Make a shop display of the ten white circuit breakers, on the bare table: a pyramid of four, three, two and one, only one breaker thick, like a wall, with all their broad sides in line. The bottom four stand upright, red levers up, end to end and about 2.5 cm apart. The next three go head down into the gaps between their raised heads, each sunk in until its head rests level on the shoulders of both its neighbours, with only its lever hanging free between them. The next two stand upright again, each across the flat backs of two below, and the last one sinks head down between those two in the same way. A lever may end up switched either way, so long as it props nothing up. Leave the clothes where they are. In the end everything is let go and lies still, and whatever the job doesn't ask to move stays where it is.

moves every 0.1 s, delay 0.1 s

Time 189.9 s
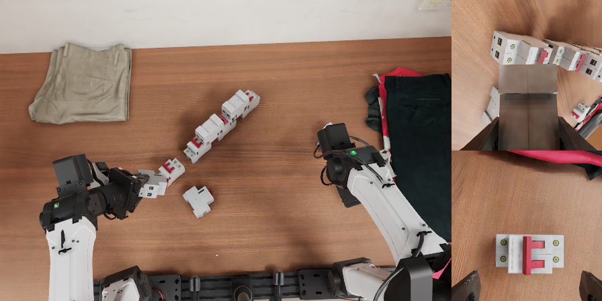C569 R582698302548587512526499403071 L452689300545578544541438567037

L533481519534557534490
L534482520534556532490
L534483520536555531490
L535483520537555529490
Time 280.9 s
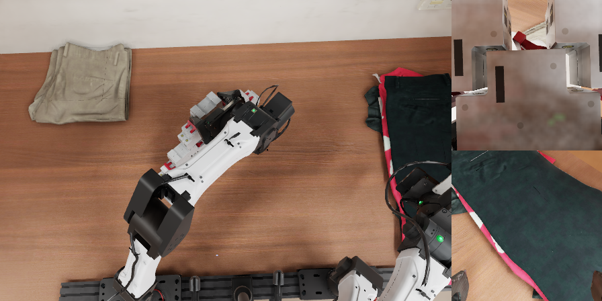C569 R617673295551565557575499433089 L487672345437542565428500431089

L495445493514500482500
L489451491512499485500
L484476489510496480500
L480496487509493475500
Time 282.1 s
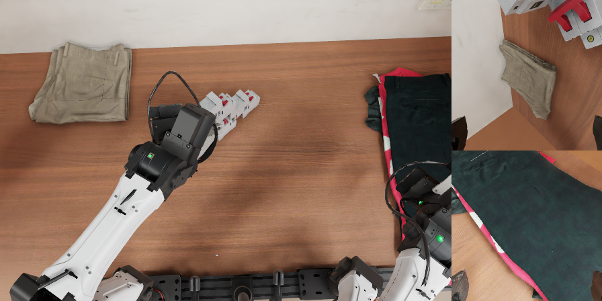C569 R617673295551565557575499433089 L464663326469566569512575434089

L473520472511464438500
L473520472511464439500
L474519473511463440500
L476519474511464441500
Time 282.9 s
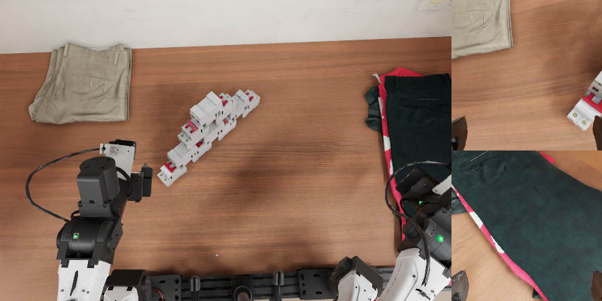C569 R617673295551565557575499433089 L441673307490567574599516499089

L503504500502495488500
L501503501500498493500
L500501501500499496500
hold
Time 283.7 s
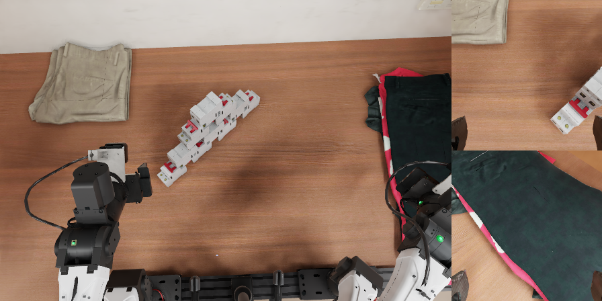C569 R617673295551565557575499433089 L442673307495566575600502505089

hold
hold
hold
hold
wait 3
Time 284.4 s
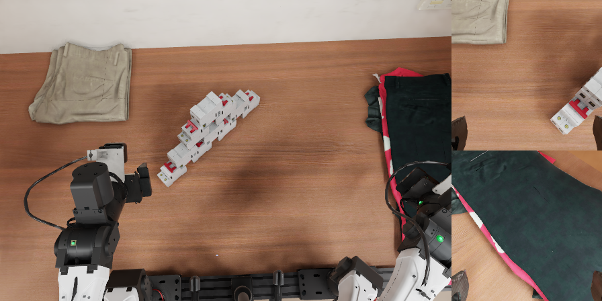C569 R617673295551565557575499433089 L442673307495566575600501506089

hold
hold
hold
hold
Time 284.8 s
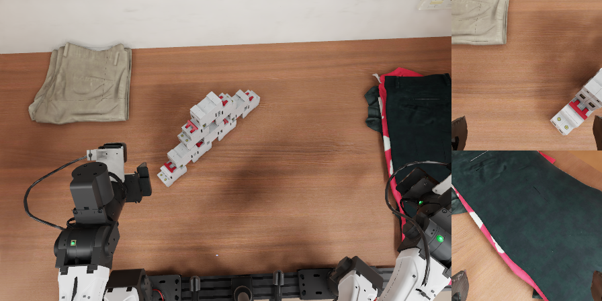C569 R617673295551565557575499433089 L442673307495566575600501506089

hold
hold
hold
hold
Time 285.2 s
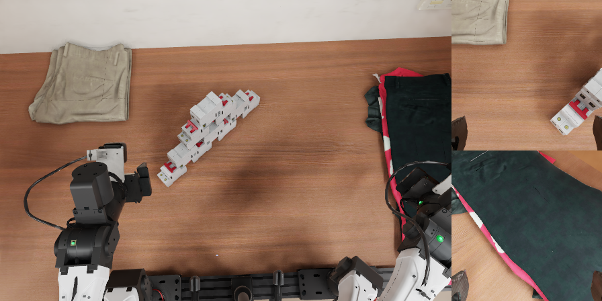C569 R617673295551565557575499433089 L442673307495566575600501506089

hold
hold
hold
hold
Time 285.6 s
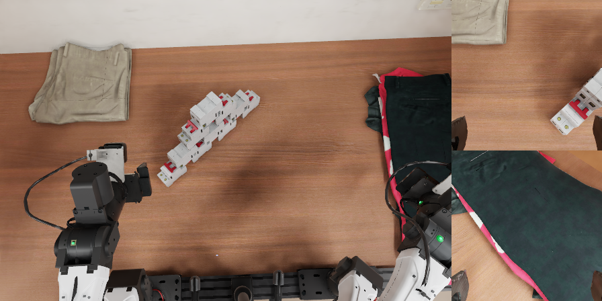C569 R617673295551565557575499433089 L442673307495566575600501506089

done
